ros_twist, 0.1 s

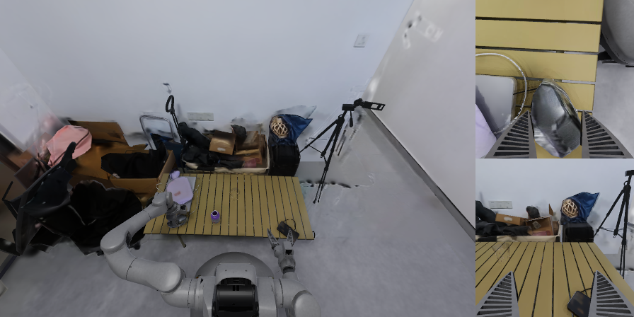R 347 -259 216, 94 0 -33, 0 -100 0, 119. L 477 397 64, 7 -1 -100, -100 -5 -7, 77. Camera -103 10 1340, 67 -2 -74, 0 -100 2

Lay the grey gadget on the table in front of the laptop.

right_twist: {linear: {x: 0.000, y: 0.000, z: 0.000}, angular: {x: 0.00, y: 0.00, z: 0.00}}
right_gripper: {position: 0.119}
left_twist: {linear: {x: 0.006, y: -0.004, z: -0.014}, angular: {x: 0.00, y: 0.00, z: 0.00}}
left_gripper: {position: 0.070}
